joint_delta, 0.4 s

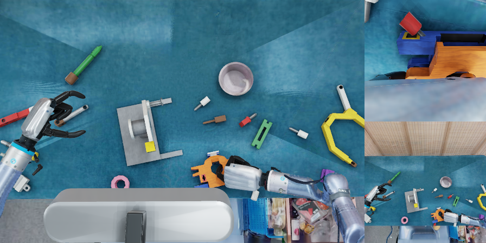R joints 18 -93 41 -53 -16 -68 -182, 285 -186 34, 31 8 -95, -24 97 1, 58, tips -20 86 127, -34 129 146, -35 76 91, -47 74 74, -61 70 60. L joints -29 -63 -6 -91 93 68 -53, 395 223 270, 4 -98 -17, 96 0 27, 79, tips 14 79 137, 30 142 150, 31 83 91, 43 84 73, 56 79 58. Camera 235 -33 1152, 16 0 -99, 1 -100 0

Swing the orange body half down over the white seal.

R499501500500497503503460t500500500i500500500 L500500500500500500500505t500500500i500499500
